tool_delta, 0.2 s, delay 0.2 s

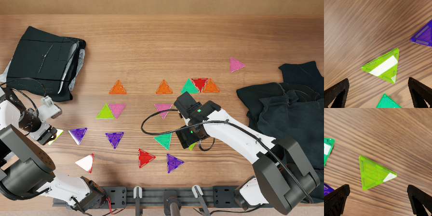R 119 856 182, 1 100 -1, 90 0 43, 85. L -426 855 203, 0 100 -1, 79 -1 -61, 85. Camera 899, 0 95 32, 100 0 0

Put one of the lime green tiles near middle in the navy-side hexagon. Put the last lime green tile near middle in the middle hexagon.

R500500515499500500501 L501501514500500500501
